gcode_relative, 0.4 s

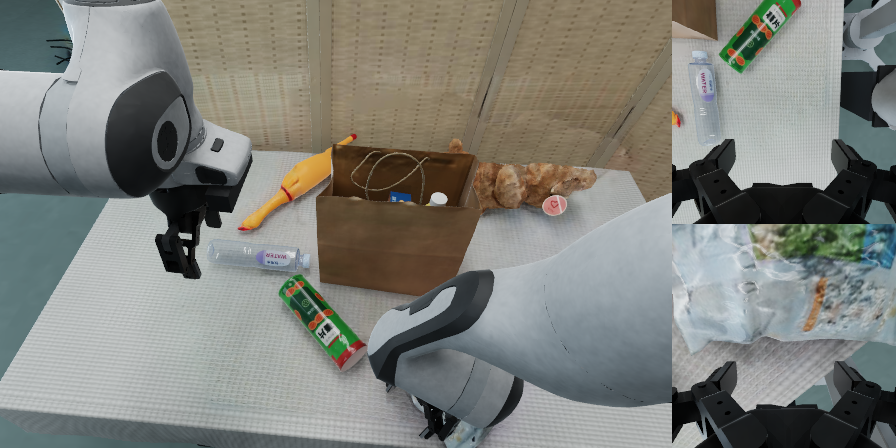R 214 -93 27, -21 22 -95, -77 -64 2, 85. L 324 244 320, -4 -1 -100, -100 3 4, 85. Camera 7 40 789, 63 3 -78, 9 -100 3

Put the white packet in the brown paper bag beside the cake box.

T1 G91 G1 X9.5 Y-11.0 Z-3.6 A0.0 B0.0 C0.0 S85.0
T2 G91 G1 X0.0 Y0.0 Z0.0 A0.0 B0.0 C0.0 S85.0
